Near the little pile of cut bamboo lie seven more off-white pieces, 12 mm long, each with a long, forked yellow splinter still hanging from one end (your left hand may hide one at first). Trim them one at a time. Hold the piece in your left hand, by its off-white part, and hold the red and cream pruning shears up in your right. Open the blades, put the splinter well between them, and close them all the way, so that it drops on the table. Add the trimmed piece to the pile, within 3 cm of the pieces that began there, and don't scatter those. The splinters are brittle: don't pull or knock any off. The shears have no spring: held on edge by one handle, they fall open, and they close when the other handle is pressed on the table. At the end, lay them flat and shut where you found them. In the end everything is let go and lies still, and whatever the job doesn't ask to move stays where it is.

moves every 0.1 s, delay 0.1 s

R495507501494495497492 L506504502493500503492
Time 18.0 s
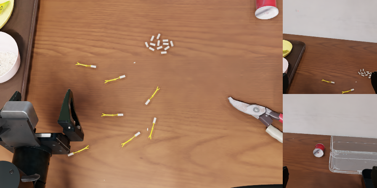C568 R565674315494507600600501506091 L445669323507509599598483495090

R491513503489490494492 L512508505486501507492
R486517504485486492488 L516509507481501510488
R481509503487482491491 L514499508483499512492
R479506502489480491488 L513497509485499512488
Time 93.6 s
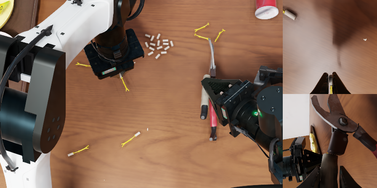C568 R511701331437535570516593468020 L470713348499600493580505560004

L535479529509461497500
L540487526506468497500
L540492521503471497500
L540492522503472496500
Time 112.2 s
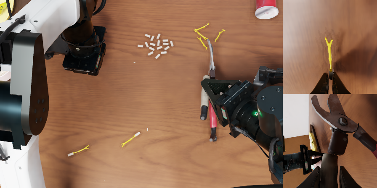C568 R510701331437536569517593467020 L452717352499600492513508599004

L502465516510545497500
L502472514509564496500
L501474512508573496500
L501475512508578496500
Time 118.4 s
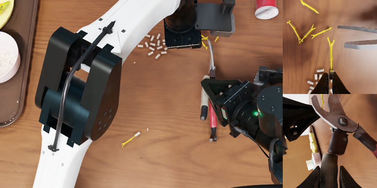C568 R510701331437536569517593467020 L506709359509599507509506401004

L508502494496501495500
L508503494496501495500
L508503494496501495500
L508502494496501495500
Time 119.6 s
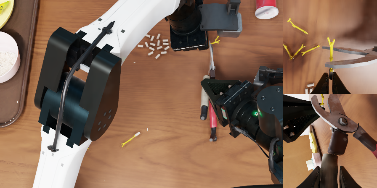C568 R510701331437536569517593467020 L511707355521598500508498400004

L500504499
L499504499
L499504499
L499503499
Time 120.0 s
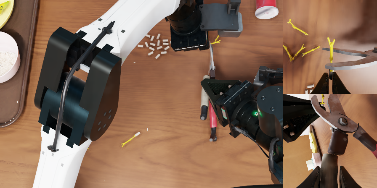C568 R510701331437536569517593467020 L512707355521598500508498400004

L499503499
L499502500
L499501500
hold
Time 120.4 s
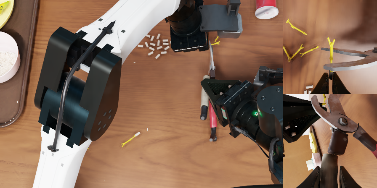C568 R510701331437536569517593467020 L512708355521598499508498400004

hold
R501502501504498495490
R502504501507496491490
R503507501511494486490
R505510502512493483490
R507513502513492481490
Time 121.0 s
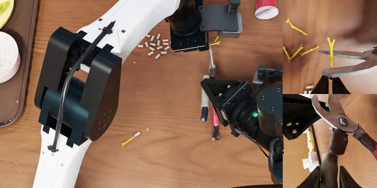C568 R511702331437536569526593475020 L512708355521598499508498400004

R507514502515492479490
R509516503515492478490
R512517504515492478490
R513520503511493480490
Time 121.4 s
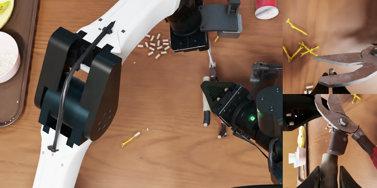C568 R512704331438538568545589492020 L512708355521598499508498400004

R512524501507494482490
R510526499504494484490
R508525498502495486490
R507522498501496488490
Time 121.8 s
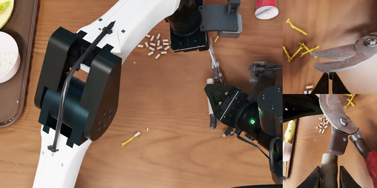C568 R515709331440542568558581501020 L512708355521598499508498400004

R506518498500497491490
R506518498499497492490
R506519498499498493490
R506520498499497492490
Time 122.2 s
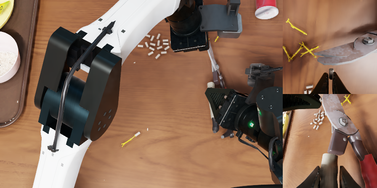C568 R516712331440545566564577505020 L512708355521598499508498400004

R507519498499497492490
R506515499500498494490
R506514499499499495490
R506513499497500496490
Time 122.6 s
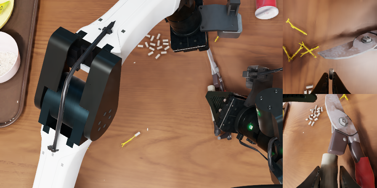C568 R516714330441547565567574508020 L512708355521598499508498400004

R506512499497501497490
R506512499497501498490
R505511499497501498490
R504510499497501498490
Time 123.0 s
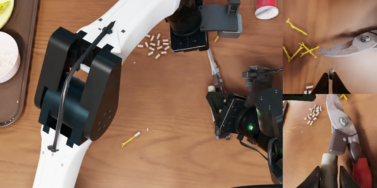C568 R517714330441547565568573509020 L512708355521598499508498400004

R504510499497501498490
R504509499497501498490
R504509497496501499490
R504509496496501499490
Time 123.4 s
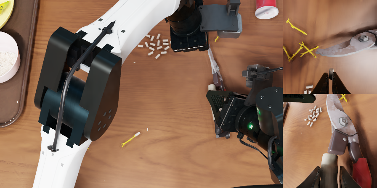C568 R517714331441547566568573509020 L512708355521598499508498400004

R503508496497501499490
R504509496497501498490
R504509496497501498490
R500503496495502503490 L493500500499498501500
R496496496494504507490 L486499500499497502500
R495490498493506510490 L475499500498491504500
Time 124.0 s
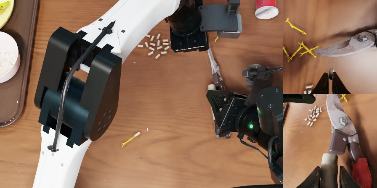C568 R517714331441547566567574508020 L511708355521598499508497400004

R494483499493507513490 L463499502497485506500
R494480500495506514490 L452499505497482507500
R494476501497505514490 L449496508499482507500
R493472502499504513490 L449496509499483507500
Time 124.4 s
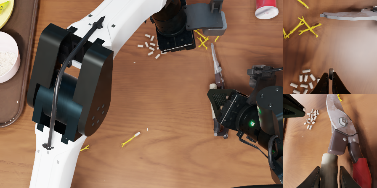C568 R517714331442547566561579497020 L500710357516599497522493403004

R491471501498505515490 L450499508499484507500
R489469501497506518490 L451504508499484508500
R489470501497506518490 L457505505499485507500
R488469501496506520490 L470512502499483508500
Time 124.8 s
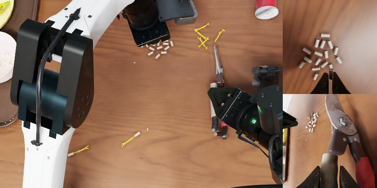C568 R516712331442547566551585486020 L486711362511599498538494408004

R487467500495507521490 L481520498498481509500
R487466500494507523490 L489522498499479510500
R487465500494507524490 L491524497498478511500
R488466500493507523490 L492526495497483509500
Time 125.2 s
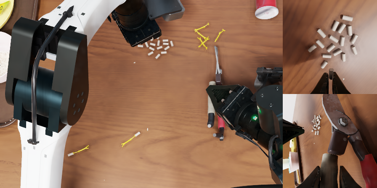C568 R514709331441544567535589472020 L482714364505600500555497416004

R488466499493507523490 L495526494497489507500
R488466499493507523490 L495521495498494505500
R489468499493506522490 L495518494498497504500
R490472498497504517490 L496517494498498504500
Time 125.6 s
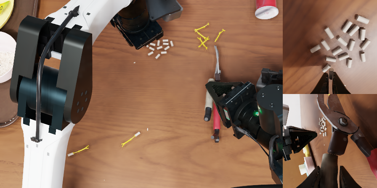C568 R513706331440541568516590460020 L482717364503600500561499421004

R490474498501502512490 L496516493497499504500
R491477498505499506490 L496515493497499503500
R492478498508497502490 L497514493497499503500
R493479499510496500490 L497513494498499503507
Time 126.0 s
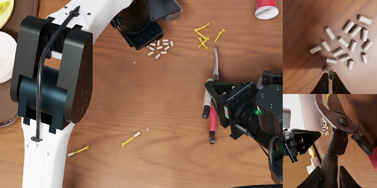C568 R512705331439541568511589456020 L482718364502600500562499421004

R493480499512495498490 L497514494498499503507
R493481499512494497490 L498505496499500502505
R494482499512494497490 L499493500502500501500
R494482499510495499490 L500478502503501500500
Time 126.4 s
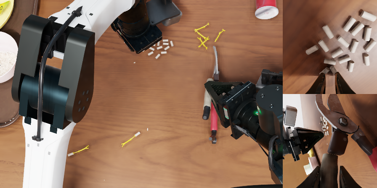C568 R512705331439541568516590461020 L481720363501600499562499422010

R493482499509496500490 L500467502503503500500
R493482498508497501490 L494461492505504500500
R493482499507497502490 L489456487508505499500
R494482499506498503490 L485456481509505499500
